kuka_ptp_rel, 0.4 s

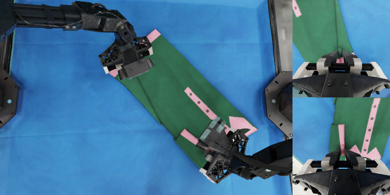R joints 40 7 45 -31 37 103, -139 -195 21, 19 27 -94, 78 -62 -2, 11. L joints 22 28 10 -25 54 102, 102 39 21, -30 -14 -94, -41 91 0, 13. Camera -156 13 792, 22 -3 -98, 1 -100 3

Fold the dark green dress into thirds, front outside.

R: PTP_REL {A1 0.20, A2 -1.97, A3 -1.54, A4 2.02, A5 3.06, A6 -2.56}
R: GRIP(0.0)
L: PTP_REL {A1 -0.51, A2 -2.01, A3 -0.31, A4 0.62, A5 1.93, A6 -1.67}
L: GRIP(0.0)
